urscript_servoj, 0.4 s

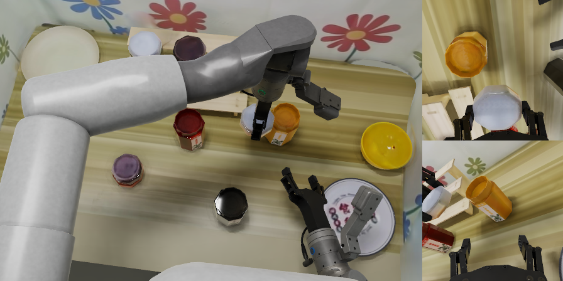R joints -41 10 -13 -117 36 6 -5, 345 -124 105, 89 25 -37, 1 -84 -54, 72. L joints -84 6 96 -69 -10 58 -75, 446 -19 162, 0 0 -100, -100 9 0, 71. Camera 125 44 892, 34 4 -94, 12 -99 0
servoj([-0.7080, 0.1818, -0.2255, -2.0428, 0.6334, 0.1099, -0.0919]) # right
rq_move(2) # right
servoj([-1.4617, 0.1126, 1.6770, -1.2049, -0.1787, 1.0105, -1.3007]) # left
rq_move(4) # left

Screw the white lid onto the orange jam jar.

servoj([-0.4130, 0.1085, -0.4787, -1.6851, 0.3039, -0.0362, -0.4722]) # right
rq_move(0) # right
rq_move(51) # left
